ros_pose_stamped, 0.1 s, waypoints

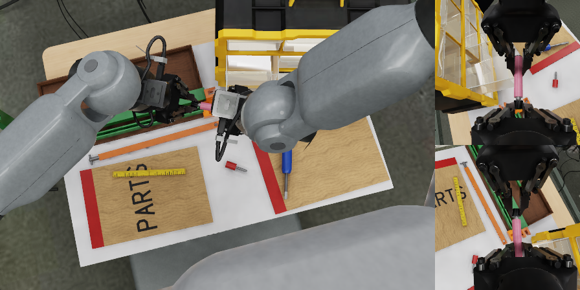R 389 -80 244, 35 17 -92, 88 -41 25, 15. L 414 -27 244, 4 -48 -88, -88 41 -26, 14. Camera 120 1 1197, 20 -5 -98, -25 -97 0
right_pose: {position: {x: 0.3888, y: -0.0798, z: 0.2442}, orientation: {x: 0.816, y: 0.543, z: 0.196, w: 0.026}}
right_gripper: {position: 0.0148}
left_pose: {position: {x: 0.4137, y: -0.0271, z: 0.2437}, orientation: {x: 0.498, y: -0.831, z: 0.222, w: 0.109}}
left_gripper: {position: 0.0143}

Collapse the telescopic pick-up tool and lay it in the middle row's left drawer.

right_pose: {position: {x: 0.3884, y: -0.0799, z: 0.2438}, orientation: {x: 0.816, y: 0.544, z: 0.196, w: 0.028}}
right_gripper: {position: 0.0000}
left_pose: {position: {x: 0.4112, y: -0.0304, z: 0.2457}, orientation: {x: 0.494, y: -0.832, z: 0.225, w: 0.114}}
left_gripper: {position: 0.0000}
